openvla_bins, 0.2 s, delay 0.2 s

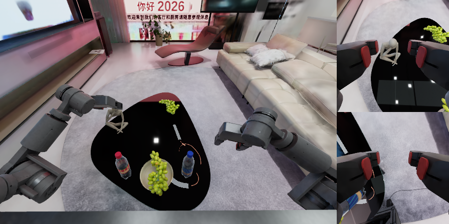R 362 199 836, 13 42 90, 95 21 -23, 106. L -392 -35 935, -5 7 100, 100 5 4, 106. Base. Camera 842, 0 -76 -65

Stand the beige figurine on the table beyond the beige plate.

128 128 128 128 128 128 255 126 129 142 128 127 128 255 128 128 128
